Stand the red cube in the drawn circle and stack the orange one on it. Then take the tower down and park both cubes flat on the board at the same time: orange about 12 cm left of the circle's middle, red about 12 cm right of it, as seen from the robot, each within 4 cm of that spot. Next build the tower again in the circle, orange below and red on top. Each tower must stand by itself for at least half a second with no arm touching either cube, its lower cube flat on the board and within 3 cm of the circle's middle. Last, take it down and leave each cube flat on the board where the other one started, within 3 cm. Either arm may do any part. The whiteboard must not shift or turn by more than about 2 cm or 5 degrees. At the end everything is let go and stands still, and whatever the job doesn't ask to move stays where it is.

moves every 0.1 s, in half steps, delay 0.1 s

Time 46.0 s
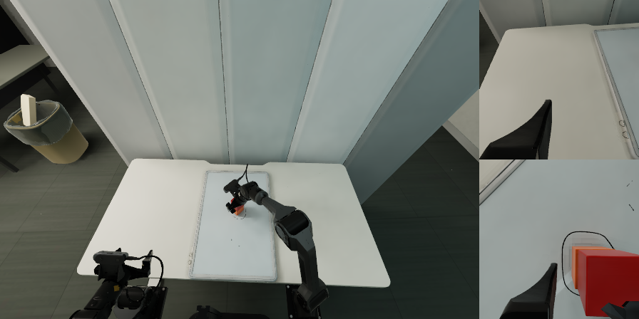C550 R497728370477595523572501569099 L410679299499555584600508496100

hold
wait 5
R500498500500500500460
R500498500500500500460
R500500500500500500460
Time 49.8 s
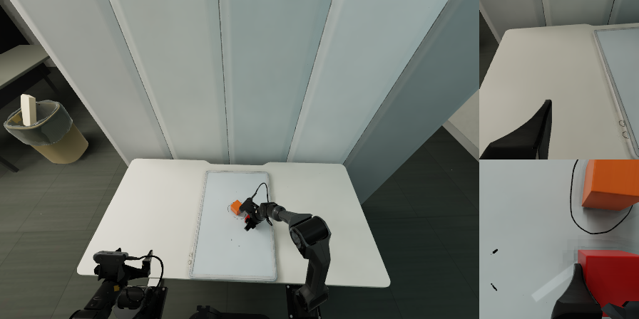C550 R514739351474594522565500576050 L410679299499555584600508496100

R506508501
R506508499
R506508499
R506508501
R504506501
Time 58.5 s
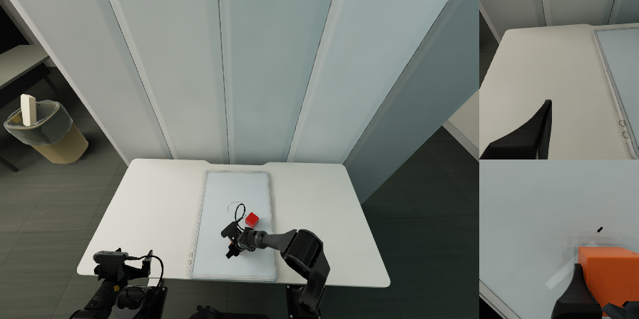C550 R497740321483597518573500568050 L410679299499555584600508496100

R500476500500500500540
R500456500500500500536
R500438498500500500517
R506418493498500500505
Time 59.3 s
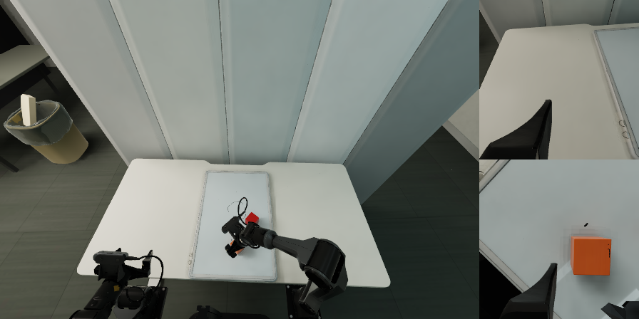C550 R500722319483597519573500568099 L410679299499555584600508496100

R535424468
R523452476
R511474486
R504488493
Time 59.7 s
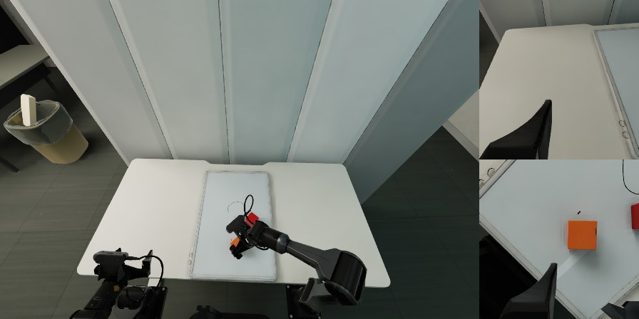C550 R505712316484597519573499568099 L410679299499555584600508496100

R501490496
R501490496
R501490496
R498492498
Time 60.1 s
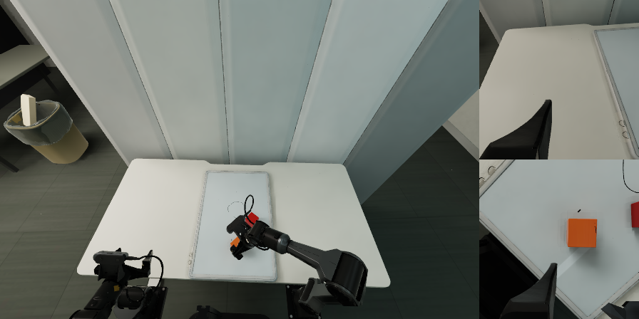C550 R505711315484597518573499568099 L410679299499555584600508496100

R498494500
hold
hold
hold
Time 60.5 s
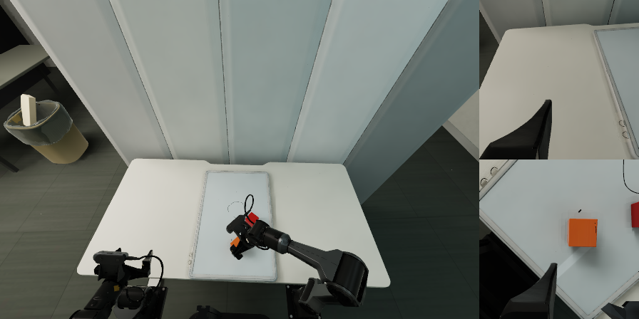C550 R505710315484597518573500568099 L410679299499555584600508496100

hold
hold
hold
hold
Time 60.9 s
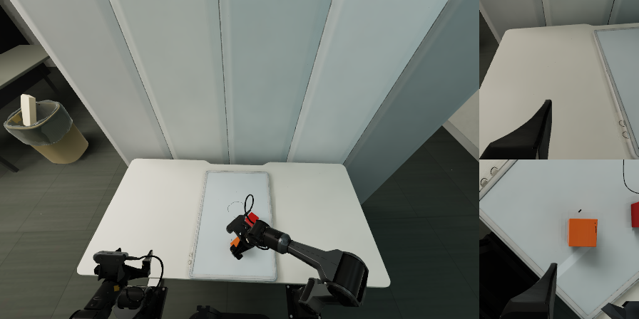C550 R505710315483597518573500568099 L410679299499555584600508496100

hold
hold
hold
hold
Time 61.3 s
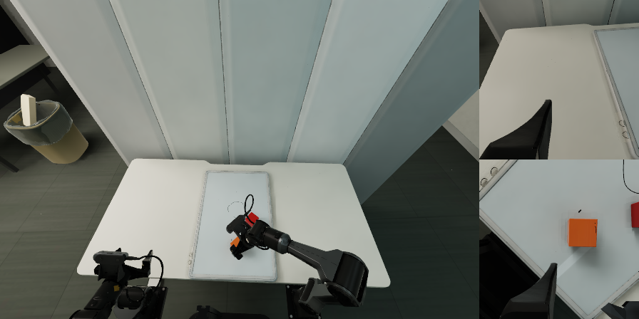C550 R505710315483597518573500568099 L410679299499555584600508496100

hold
hold
hold
hold
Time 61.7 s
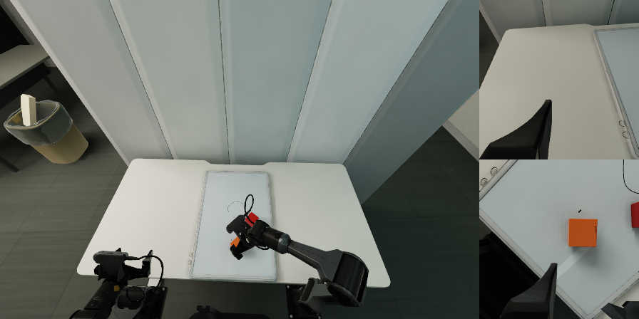C550 R505710315483597518573500568099 L410679299499555584600508496100

done
